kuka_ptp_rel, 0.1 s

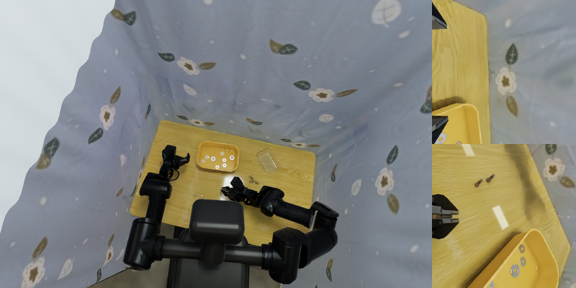R joints -28 -51 83 -107 -51 14 0, 278 -42 54, 24 71 -66, 84 -49 -24, 6. L joints 13 10 -1 -123 7 54 -6, 458 219 161, 80 -15 -58, -18 -98 1, 107. Camera 64 6 1420, 34 1 -94, 8 -100 2

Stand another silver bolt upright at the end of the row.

R: PTP_REL {A1 2.14, A2 1.57, A3 0.94, A4 2.38, A5 4.15, A6 -5.75, A7 -0.16}
R: GRIP(1.2)
